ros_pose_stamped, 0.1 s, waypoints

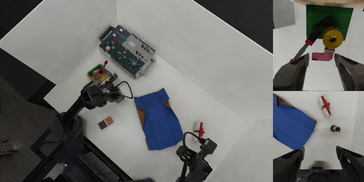R 298 -290 346, 26 0 -97, 2 -100 1, 67. L 351 370 129, 21 98 -1, -98 21 -3, 53. Camera 205 -39 1269, 17 13 -98, 64 -77 1
right_pose: {position: {x: 0.2980, y: -0.2903, z: 0.3460}, orientation: {x: 0.991, y: 0.011, z: 0.131, w: 0.003}}
right_gripper: {position: 0.0672}
left_pose: {position: {x: 0.3509, y: 0.3698, z: 0.1285}, orientation: {x: -0.456, y: 0.545, z: 0.434, w: 0.554}}
left_gripper: {position: 0.0533}

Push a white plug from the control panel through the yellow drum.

right_pose: {position: {x: 0.2974, y: -0.2901, z: 0.3458}, orientation: {x: 0.992, y: 0.012, z: 0.125, w: 0.003}}
left_pose: {position: {x: 0.3468, y: 0.3540, z: 0.1344}, orientation: {x: -0.454, y: 0.543, z: 0.437, w: 0.556}}
left_gripper: {position: 0.0563}
